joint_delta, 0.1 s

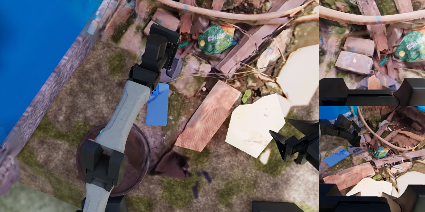R joints 6 80 57 -21 -20 -18, 357 -226 258, 63 40 -66, 53 -85 -1, 51. L joints -20 166 135 -19 0 4, 609 90 21, 62 -23 -75, -39 -92 -4, 45. Camera 420 37 760, -1 9 -100, 0 -100 -9

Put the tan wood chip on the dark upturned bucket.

R500500500500500500501 L498500499497500500498
